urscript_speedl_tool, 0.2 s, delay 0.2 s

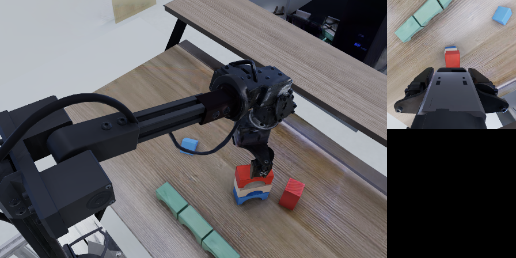R 96 448 290, 1 100 -1, -10 1 99, 55. Camera 589, 0 79 61, 100 0 0

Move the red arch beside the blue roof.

speedl(in_tool([-0.001, 0.001, 0.031, 0.00, 0.03, -0.04]), a=5)
rq_move(2)
